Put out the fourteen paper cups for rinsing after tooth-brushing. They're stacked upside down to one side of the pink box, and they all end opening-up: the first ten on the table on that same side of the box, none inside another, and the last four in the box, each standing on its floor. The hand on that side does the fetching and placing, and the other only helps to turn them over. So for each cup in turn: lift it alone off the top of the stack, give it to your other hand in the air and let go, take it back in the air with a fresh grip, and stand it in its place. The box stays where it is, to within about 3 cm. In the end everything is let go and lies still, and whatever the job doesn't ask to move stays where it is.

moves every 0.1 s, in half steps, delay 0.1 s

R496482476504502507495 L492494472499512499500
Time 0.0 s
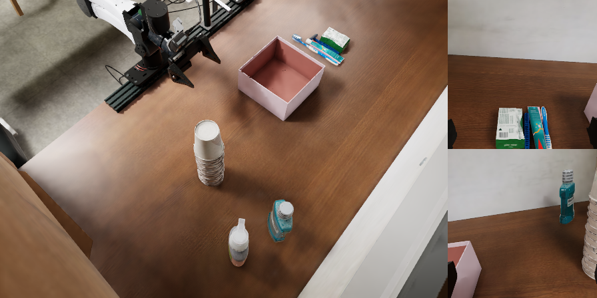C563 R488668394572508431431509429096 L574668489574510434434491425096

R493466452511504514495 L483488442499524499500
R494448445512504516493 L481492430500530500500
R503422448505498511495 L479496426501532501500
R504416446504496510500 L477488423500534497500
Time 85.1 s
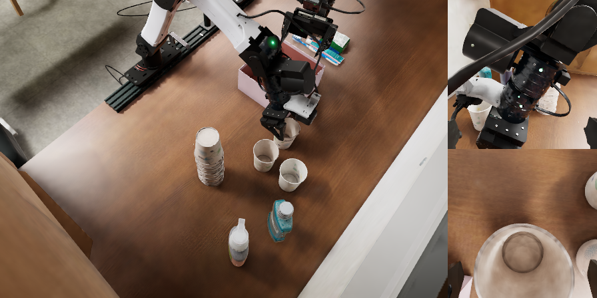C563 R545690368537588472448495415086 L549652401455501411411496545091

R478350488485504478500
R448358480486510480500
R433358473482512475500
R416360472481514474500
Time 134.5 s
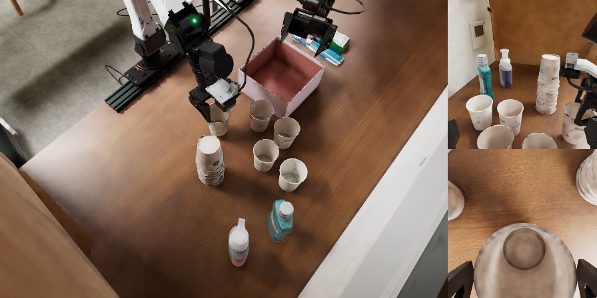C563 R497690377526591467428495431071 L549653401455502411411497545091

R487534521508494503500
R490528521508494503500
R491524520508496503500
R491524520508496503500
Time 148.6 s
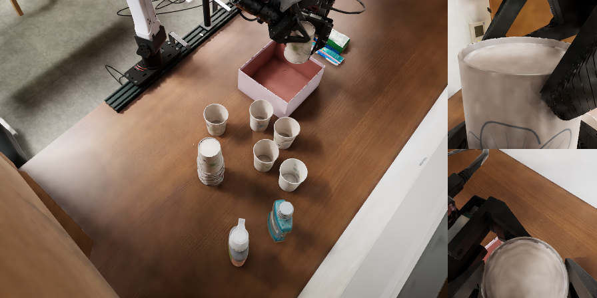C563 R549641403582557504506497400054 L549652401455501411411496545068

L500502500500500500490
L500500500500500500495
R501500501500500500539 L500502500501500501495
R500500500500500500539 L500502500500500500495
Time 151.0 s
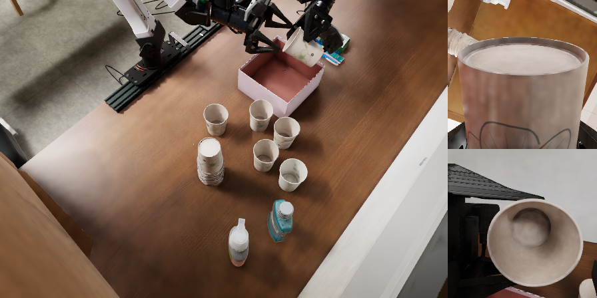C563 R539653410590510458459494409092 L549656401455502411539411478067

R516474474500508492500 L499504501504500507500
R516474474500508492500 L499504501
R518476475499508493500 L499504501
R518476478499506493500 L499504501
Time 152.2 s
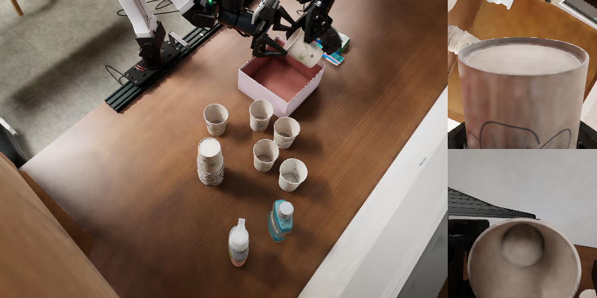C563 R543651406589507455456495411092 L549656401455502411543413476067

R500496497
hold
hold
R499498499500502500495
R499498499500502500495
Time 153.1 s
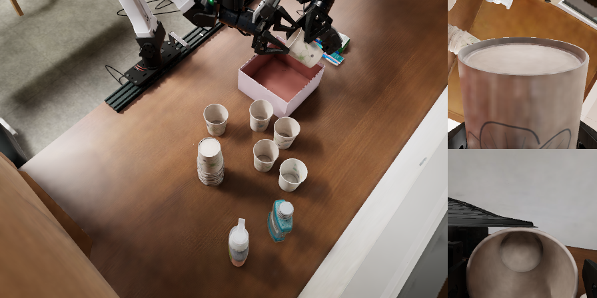C563 R543650405589507455455496411077 L549656401455502411542413476067

R500500500500500500490
R499500499500502500490
R499500499500500500490
R499500499500502500495
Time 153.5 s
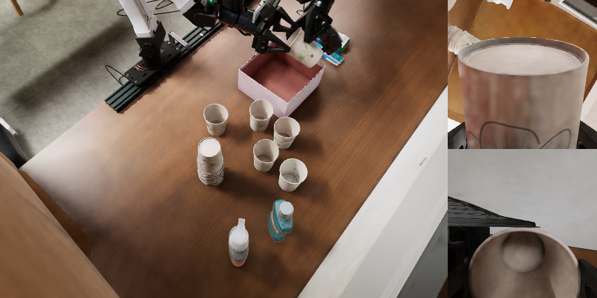C563 R543650406589507455455496411071 L549656401455502411542413476067

R499500499500502500495 L500500500500500497526
R499500499500502500495 L500500500500500497526
R487500474500500500505 L500500500500500500514
R474500450
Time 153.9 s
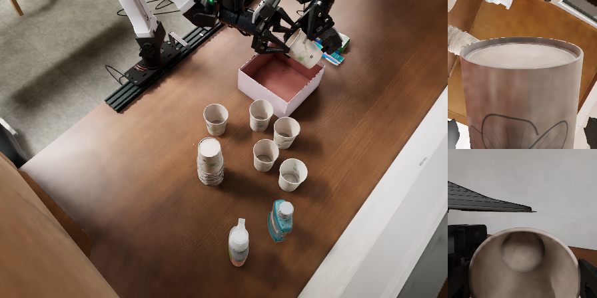C563 R543650405588507453454496412071 L549656401455502411541412477091

R473500451
R467504460500490503500
R463516461501486504500
R470518474500488506500
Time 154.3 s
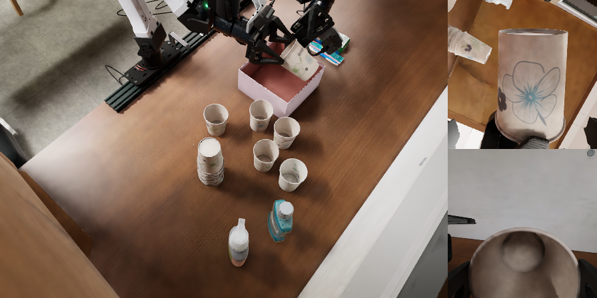C563 R538649393586506449449497414071 L549656401455502411541412477092

R474536502508486520500
R474546522516486534500
R465538522517490539500 L500500500480500458500
R468512519516492532500 L500500500458500418500
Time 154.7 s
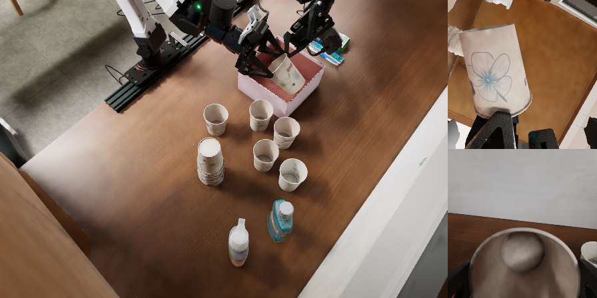C563 R531658390583529453451497413071 L549656401455502411539411478092

R473502518513494529500 L500500500441500382500
R471508516515494530500 L500500500431500364500
R471514516516496532500 L500500500426500355500
R471516513516496532500 L500500500425500351500
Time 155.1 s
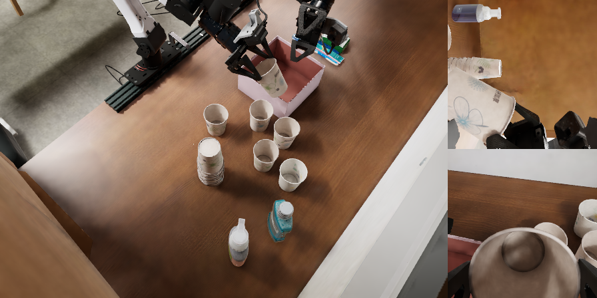C563 R525662392575550457452496412071 L550655401456502410492400502092

R471514513518496530500 L500500500423500349500
R473520512519496532500 L500500500422500348500
R474528513519496534500 L500500500423500347500
R476534515520496536500 L500500500423500347500
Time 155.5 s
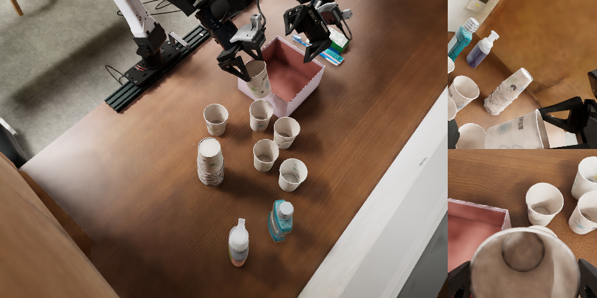C563 R518666394559572464452495412071 L550653401456502410425444536092

R476536512522496537500 L500500500443500388500
R477536511522498537500 L500498500464500430500
R481542509520498533500 L500498500481500463500
R481548509519498532500 L500500500489500480500
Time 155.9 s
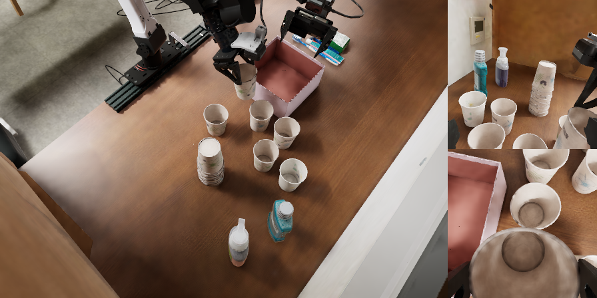C563 R514672396540588473453495412071 L549653401455501410411490544092

R484564509514498520500 L500498500493500487500
R488572508508498509500 L500500500496500493500
R487576510506498503500
R478570515508496509500
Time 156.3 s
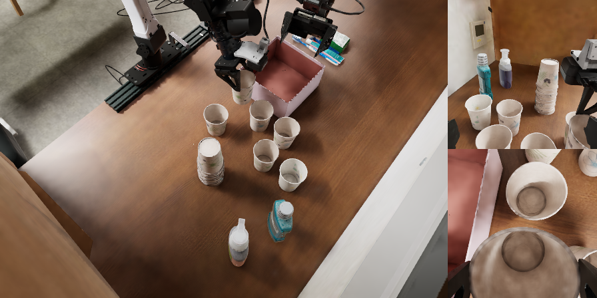C563 R514680396535590476453495412071 L549653401455501410411495544092

R481562515508496509500
R487558512508496506500
R485560514507496507500
R484558515507496507500
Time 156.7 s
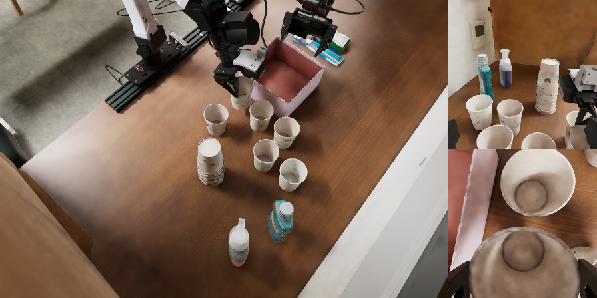C563 R513685396535591476453495412071 L549653401455501410411496544092

R484552515507496507500
R484548515507496507500
R484546515507496507500
R485544517508496506500
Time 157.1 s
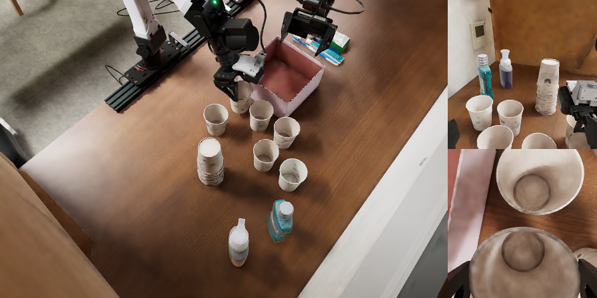C563 R513690396535591476453495412071 L549653401455501410411496544092

R485544517508496506500
R484540515508496506500
R484534515507496507500
R484530515507496507500
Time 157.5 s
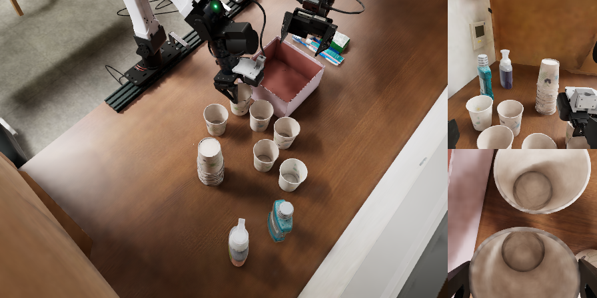C563 R513692396534591476452495412071 L549653401455501410411496544092

R485528514506496506500
R487528515507494504500
R485526517507494504500
R487520512506496506500
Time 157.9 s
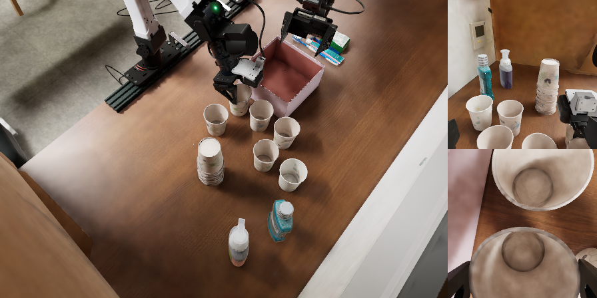C563 R512693396534591477453495412071 L549653401455501410411496544092

R494512508
R497506506
R498504504
hold
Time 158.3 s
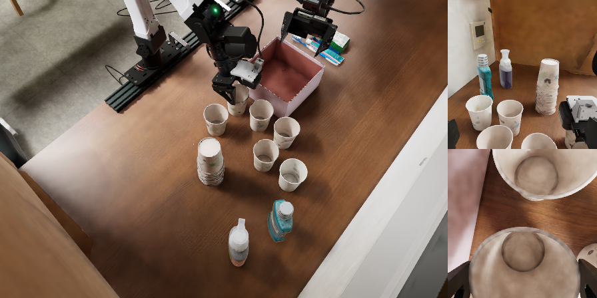C563 R511695397532592479454496411071 L549653401455501410411496544092

hold
hold
R499500501500500500515
R499500501500500500515
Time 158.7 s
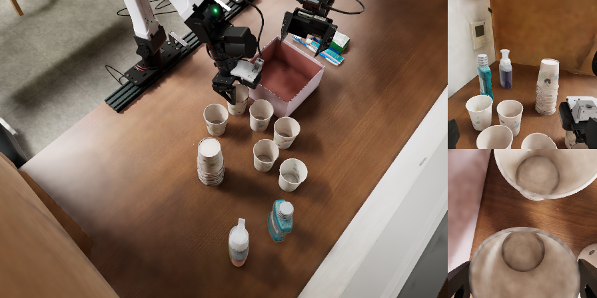C563 R511695397532592479454496411074 L549653401455501410411496544092

R503472497496500490510
R509442495491500481500
R512416492485500473500
R512402492482500467500
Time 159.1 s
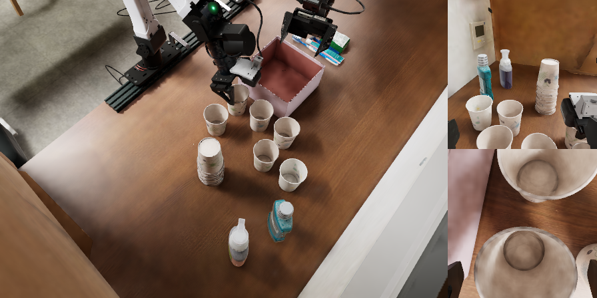C563 R512690397538589476454496411086 L549653401455501410411496544092

R499404482485504476500
R487408469489508483500
R476424446488514484500
R478424427482516475500
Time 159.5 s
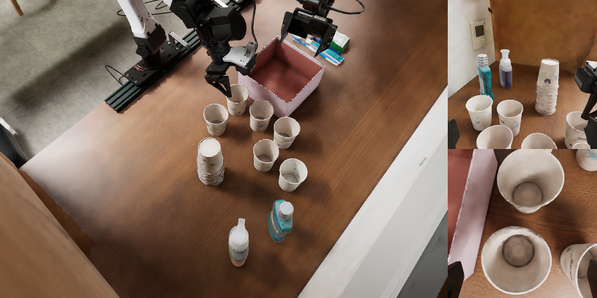C563 R509681395543586471451496413086 L549653401455501410411496544092

R476434429481516477500
R471444431482514478500
R466454433485514481500
R465462437486514483500
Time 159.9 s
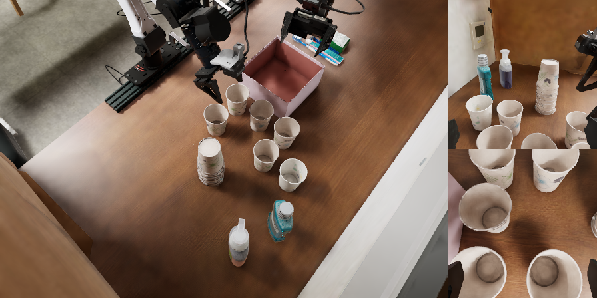C563 R503673383548578460441495420086 L549653401455501410411496544092

R463466441488514484500
R461464438486514483500
R463464441485514484500
R463464441485512484500
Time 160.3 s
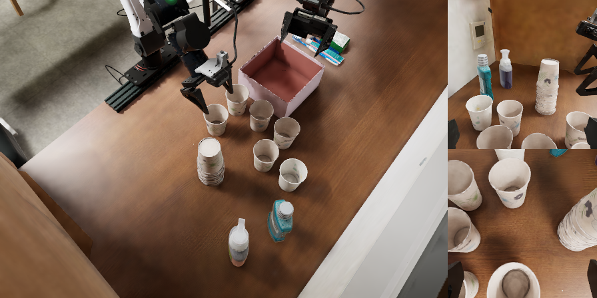C563 R495669370548571448431495428086 L549653401455501410411496544092

R465466442486512485500
R465466445488512487500
R480476464492508488500
R484478468493506490500
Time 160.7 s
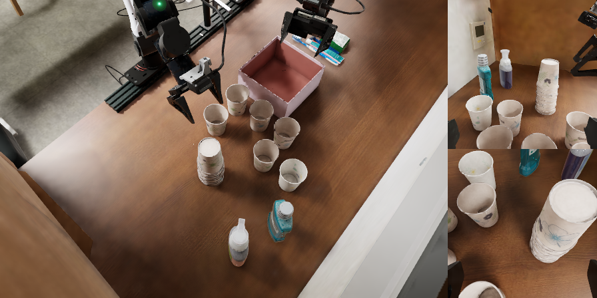C563 R488666361548564440424495435086 L549653401455501410411496544092

R487478469493506490500
R485480467492506491500
R489478471493504493500
R491480476493504493500
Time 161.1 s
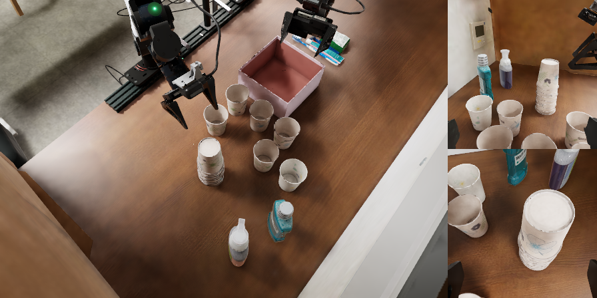C563 R486665358548562437422496437086 L549653401455501410411496544092

R493478479493504493500
R493476479492504494500
R492478480494504494500
R493478479494504494500
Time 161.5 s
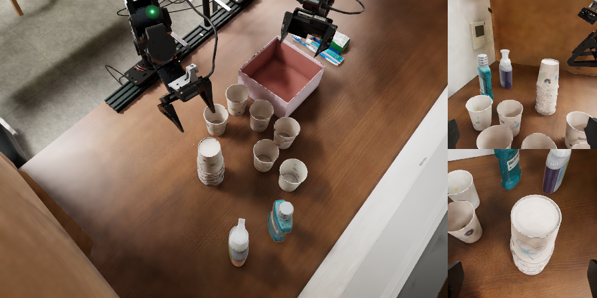C563 R484665355547560435420497440086 L549653401455501410411496544092

R495476480492502494500
R499472484492502494500
R500474489493500496500
R503476492494500497500
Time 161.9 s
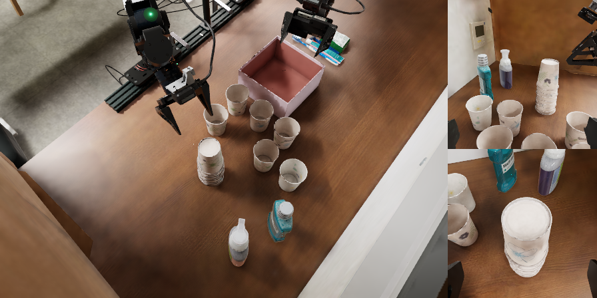C563 R483664354547559434420498440086 L549653401455501410411496544092

R503478492494500497500
R503476492494500497500
R503478492494500497500
R503478492494500497500
R503478492494500497500
R502482493
R502490496
